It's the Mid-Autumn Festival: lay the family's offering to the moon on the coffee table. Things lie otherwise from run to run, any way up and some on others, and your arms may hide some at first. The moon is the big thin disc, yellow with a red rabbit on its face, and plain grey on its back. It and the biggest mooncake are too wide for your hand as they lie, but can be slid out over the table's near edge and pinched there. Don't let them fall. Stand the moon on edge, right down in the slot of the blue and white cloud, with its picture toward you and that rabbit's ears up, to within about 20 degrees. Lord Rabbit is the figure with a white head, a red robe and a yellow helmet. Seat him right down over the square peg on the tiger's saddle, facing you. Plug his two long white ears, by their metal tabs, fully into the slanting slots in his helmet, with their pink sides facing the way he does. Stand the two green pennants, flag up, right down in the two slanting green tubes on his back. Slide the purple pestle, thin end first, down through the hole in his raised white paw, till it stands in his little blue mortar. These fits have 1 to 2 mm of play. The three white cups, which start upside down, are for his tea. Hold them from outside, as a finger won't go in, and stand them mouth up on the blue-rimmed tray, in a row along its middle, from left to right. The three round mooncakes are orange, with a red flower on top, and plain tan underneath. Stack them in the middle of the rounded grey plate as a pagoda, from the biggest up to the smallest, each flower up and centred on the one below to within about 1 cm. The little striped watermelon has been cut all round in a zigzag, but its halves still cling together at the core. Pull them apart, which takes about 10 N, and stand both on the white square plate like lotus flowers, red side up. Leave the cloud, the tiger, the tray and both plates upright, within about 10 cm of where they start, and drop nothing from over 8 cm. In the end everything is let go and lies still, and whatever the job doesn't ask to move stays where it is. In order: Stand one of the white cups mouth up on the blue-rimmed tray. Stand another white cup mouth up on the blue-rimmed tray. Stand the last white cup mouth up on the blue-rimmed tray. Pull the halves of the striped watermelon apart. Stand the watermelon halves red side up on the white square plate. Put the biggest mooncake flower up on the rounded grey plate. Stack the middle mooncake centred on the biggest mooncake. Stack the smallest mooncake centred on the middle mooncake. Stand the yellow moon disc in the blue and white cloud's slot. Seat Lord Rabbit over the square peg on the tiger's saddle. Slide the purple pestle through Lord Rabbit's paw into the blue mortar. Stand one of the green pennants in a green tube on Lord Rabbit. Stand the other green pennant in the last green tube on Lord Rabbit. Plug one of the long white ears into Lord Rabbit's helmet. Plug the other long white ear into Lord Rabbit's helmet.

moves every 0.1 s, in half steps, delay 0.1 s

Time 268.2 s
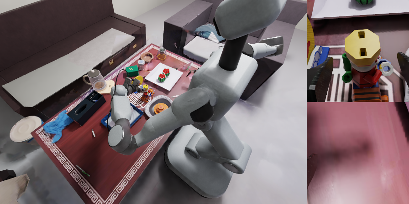C555 R588736470442580485440471575097e690623438 L479710433541564565584501446060e469645296

R570510532498502487500
R544506520500502492500
R542504521500500492500
R556506523498500487500
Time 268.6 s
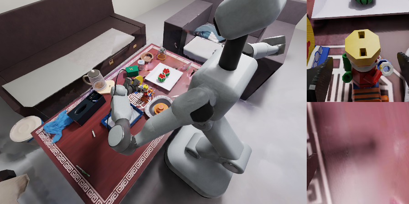C555 R599737474448584485439476575097e691622437 L479710433541564565584501446060e469645296

R568508531498500485500
R542504521499500491500
R542506521499500491500
R556506523497500489500
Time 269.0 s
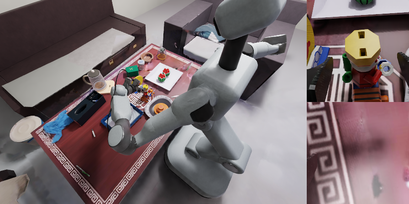C555 R610739478456588483437483575097e691620437 L479710433541564565584501446060e469645296

R570508530498500487500
R544504522500500492500
R542506521500500492500
R556508523498500487500
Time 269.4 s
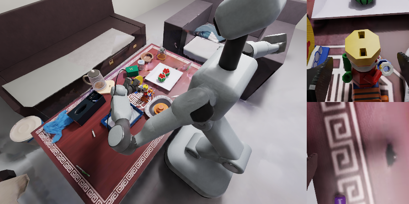C555 R620740482462591482436488576097e691619439 L479710433541564565584501446060e469645296

R565508528498500485500
R542504521499500491500
R535504517500500494500
R535504515500500494500e499502502
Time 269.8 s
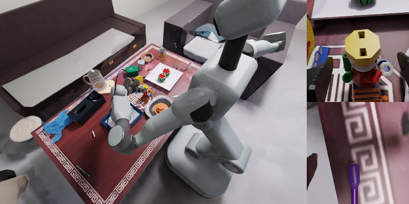C555 R630742486469593481435494576097e690618440 L479710433541564565584501446060e469645296

R535502515498500493500
R525502514
R519502512499500496500
R517502507
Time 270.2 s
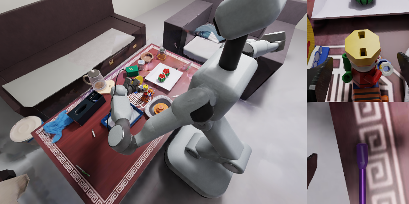C555 R636743488473594480435498576097e690618441 L479710433541564565584501446060e469645296

R512500508
R513500506501500498500
R513502506499500496500
R511500505
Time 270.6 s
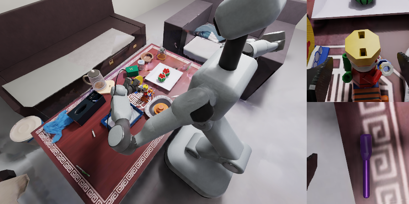C555 R638743489474595480435499576097e689618441 L479710433541564565584501446060e469645296

R511500505
R507500504
R503500503
hold
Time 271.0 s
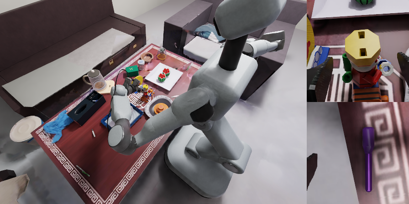C555 R640743490476595480435499576097e689617442 L479710433541564565584501446060e469645296

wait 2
R500504500500500500492
R499508497501500498492
R496510499500500500494
R494506498
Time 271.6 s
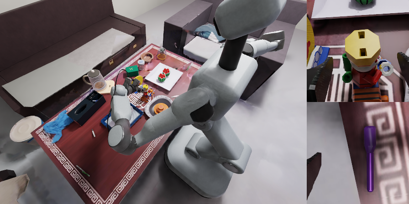C555 R640744489476595480435500576089e689617443 L479710433541564565584501446060e469645296

R498508499500500500488
R498510499500500500488
R498510499500500500491
R497506501
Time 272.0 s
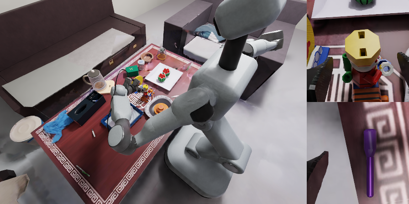C555 R639746489476595479435500576078e688618444 L479710433541564565584501446060e469645296

R496508501500500500488
R496510501500500500488
R498510499501500498492
R498506499
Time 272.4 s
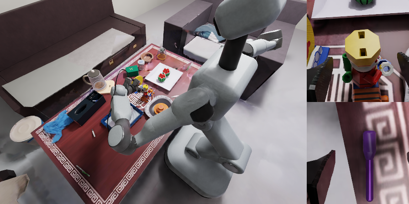C555 R639748489476595479435500576066e687618445 L479710433541564565584501446060e469645296

R496508499500500500488
R494510498502500501488
R496510499502500501491
R499506497
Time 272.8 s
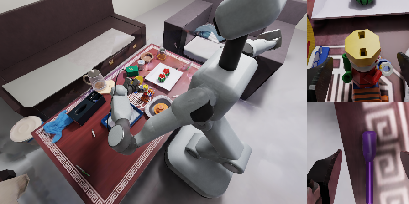C555 R638750488476595480435500576055e687618446 L479710433541564565584501446060e469645296

R499508497500500500488
R496510499500500500488
R496512499500500500492
R497508501
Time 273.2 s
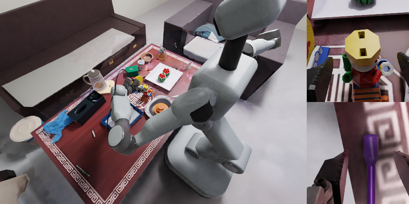C555 R638751488476595480435500576043e686618447 L479710433541564565584501446060e469645296

R498506499500500500495
R497508501500500500495
R496510499
R498508499
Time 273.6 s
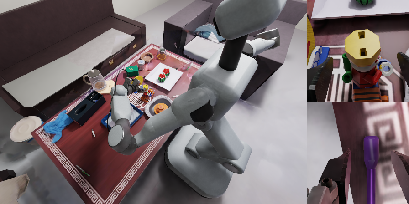C555 R637753487476595480435500576039e685618448 L479710433541564565584501446060e469645296

R498508499
R497510501
R498510499
R498506499
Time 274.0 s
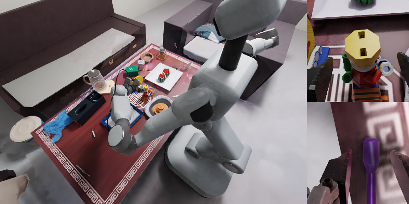C555 R637755487476595480435500576039e684618450 L479710433541564565584501446060e469645296

R497508501
R497510501
R498510499
R500506500
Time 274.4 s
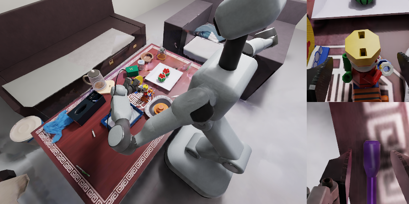C555 R636757486476595479435500576039e684618451 L479710433541564565584501446060e469645296

R499506502
R499506504
R499506502
R499504502
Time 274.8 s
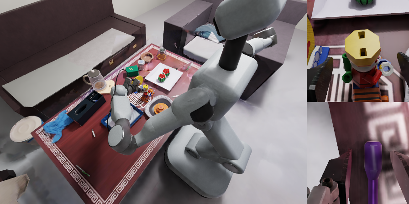C555 R636758487476595480435500576039e683618452 L479710433541564565584501446060e469645296

R500500500
hold
hold
hold
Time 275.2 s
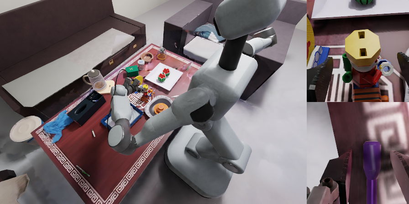C555 R636758487476595480435500576039e683618452 L479710433541564565584501446060e469645296

hold
R500500500500500500467
R500500500500500500467
R500500500500500500477
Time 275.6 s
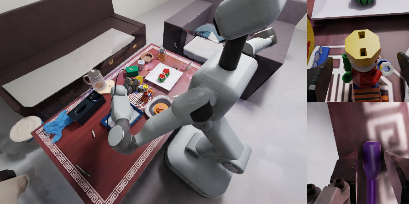C555 R636758487476595480435500576014e683618452 L479710433541564565584501446060e469645296

R500500500500500500492
R500500500500500500492
R500500500500500500492
hold
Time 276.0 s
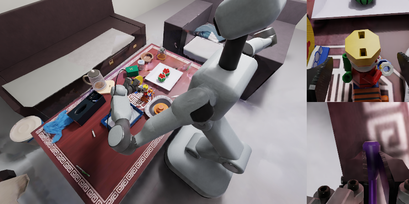C555 R636758487476595480435500576014e684618451 L479710433541564565584501446060e470645295

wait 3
R498482499 L502494494504498499500
R496464499 L503488490507496498500
R476450495500500506490 L506488487508496496506
R460446488501500511490 L507488490508496496506
R443460480500502513490 L505490489505496497508
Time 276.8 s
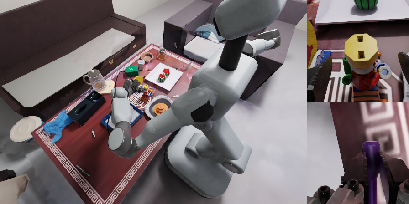C555 R633749485473594479435498576014e687618446 L480707431540559570586502449064e471644291

R432474475500502515490 L507492492505496497505
R433480473500502515490 L506492494505498497500
R435482474500502515490 L507494490505498497505
R431482472499502516490 L505492491507496498500
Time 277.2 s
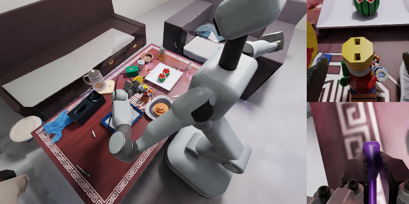C555 R620745480464591480437492577014e689619441 L481705429540556573587503451070e472644287

R430482470499504516490 L505494489505496497500
R432484469500504515490 L505496489505496497505
R430484468500502515490 L505494491507496498500
R430484468499502516490 L507494490506496495500
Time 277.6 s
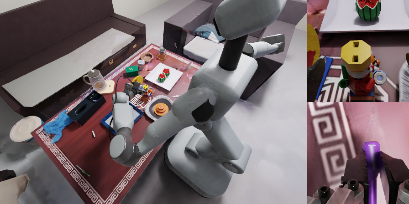C555 R606742474454587481441485579014e690621439 L481704427538552576588504453076e474643284

R458490479499500510490 L504498493
R460490479500502508490 L504498495503496499505
R443486476500502513490e502518488 L504496493507496498500
R431484466499502516490 L507498490507496498500
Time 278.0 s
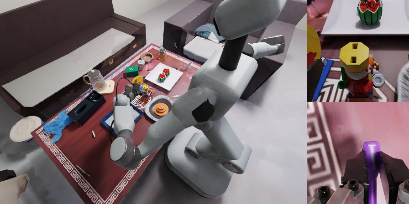C555 R596739470446582482443481580014e691623437 L482702426537548579589504456080e475642281

R458490481499502510490 L502502492
R458490481500502508490 L506500494503498497500
R443486476500502513490 L504500493505496497500
R431482466499502516490 L505506489505496497500
